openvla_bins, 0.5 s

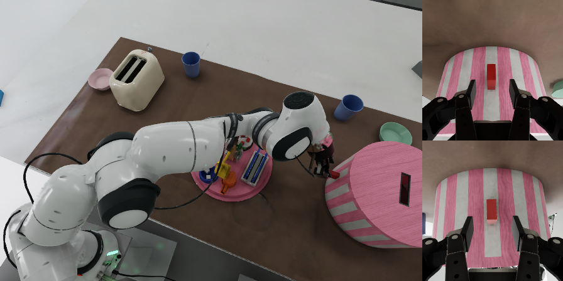R 779 246 693, -71 3 70, -39 81 -43, 50. L 394 92 765, 54 55 64, 40 -83 39, 50. Camera 859, -1 -43 -90

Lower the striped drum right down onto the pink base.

128 128 128 129 129 128 145 128 127 127 128 128 127 145
